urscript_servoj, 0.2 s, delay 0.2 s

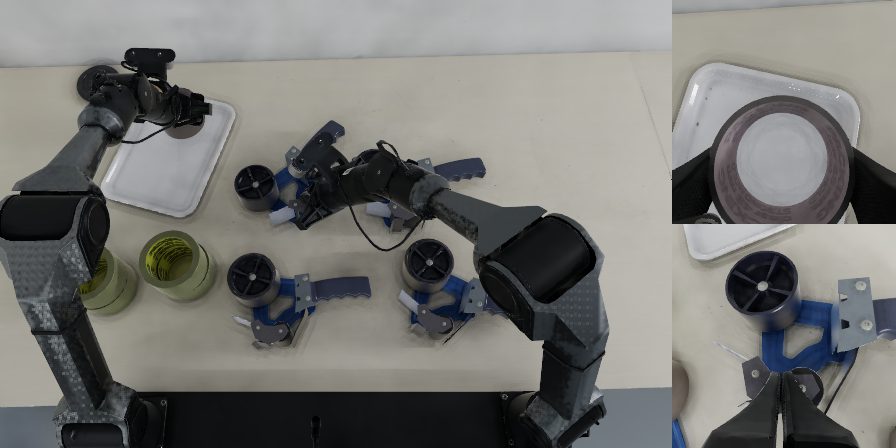R joints 34 116 -72 53 25 -59, 364 37 82, 26 56 -79, 78 -60 -17, 3. L joints -2 126 -96 -2 35 5, 545 284 87, 49 -3 -87, -8 -100 -1, 81. Camera -4 -14 850, 38 1 -93, -2 -100 -1
servoj([0.6018, 2.0263, -1.2641, 0.9313, 0.4314, -1.0274]) # right
rq_move(249) # right
servoj([-0.0356, 2.1985, -1.6791, -0.0327, 0.6106, 0.0821]) # left
rq_move(48) # left

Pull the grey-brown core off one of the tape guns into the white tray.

servoj([0.5990, 2.0350, -1.2610, 0.9105, 0.4450, -1.0087]) # right
servoj([-0.0327, 2.3267, -1.7492, 0.1235, 0.5667, -0.1979]) # left
rq_move(75) # left
